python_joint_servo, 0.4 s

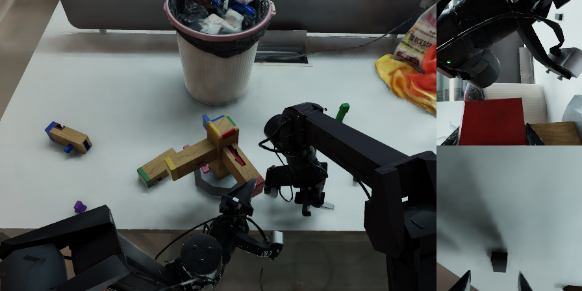R joints 23 127 101 -78 21 -50, 361 -208 31, -11 -43 -90, 98 -22 -1, 34. L joints -61 115 38 79 -34 93, 313 -41 135, 90 -43 0, 0 0 -100, 44. Camera -2 12 716, 58 2 -81, 6 -100 2
right.servo_j([0.409, 2.215, 1.759, -1.364, 0.362, -0.869])
right.gripper.move(0.034)
left.servo_j([-1.069, 1.999, 0.661, 1.373, -0.600, 1.615])
left.gripper.move(0.044)

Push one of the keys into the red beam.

right.servo_j([0.401, 2.212, 1.707, -1.298, 0.365, -0.883])
right.gripper.move(0.033)
left.gripper.move(0.030)
